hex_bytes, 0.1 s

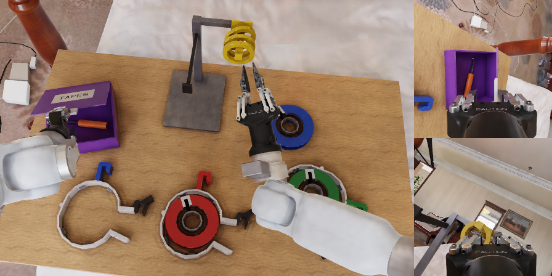R 92 731 526, -16 -28 95, 87 -50 0, 22. L -311 817 447, -13 71 69, -14 -70 70, 42. Camera 1072, 0 90 44, 100 0 0

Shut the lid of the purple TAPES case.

800800800800800800C5880276082A7CC8048069EB
